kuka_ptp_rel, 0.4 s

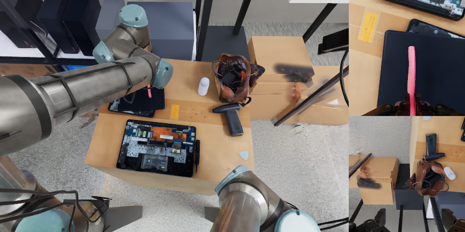R joints 45 -127 109 -95 -70 -41, 377 -365 445, 50 -2 -86, 1 100 -1, 88. L joints 58 -68 105 -127 -90 -42, 555 109 74, 0 0 -100, -17 99 0, 9. Camera 73 -8 769, 41 0 -91, 1 -100 0

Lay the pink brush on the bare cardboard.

L: PTP_REL {A1 -5.33, A2 7.55, A3 -11.03, A4 3.28, A5 0.19, A6 -1.50}
L: GRIP(0.0)
